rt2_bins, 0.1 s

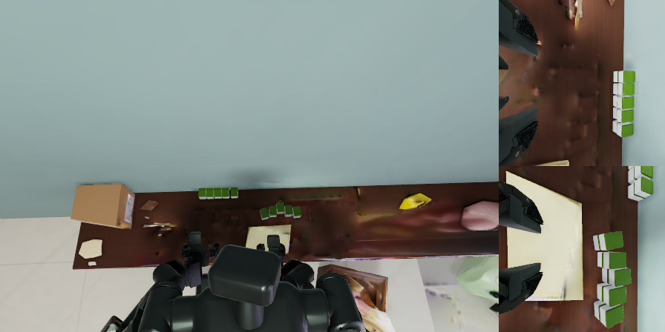R 232 -101 16, 53 0 -85, -1 -100 -1, 51. L 245 200 73, 52 -1 -85, -1 -100 0, 82. Camera 72 -7 1395, 38 -1 -93, -5 -100 -1

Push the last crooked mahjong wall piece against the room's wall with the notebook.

0 128 119 128 128 128 128 98 128 128 128 128 128 128 0
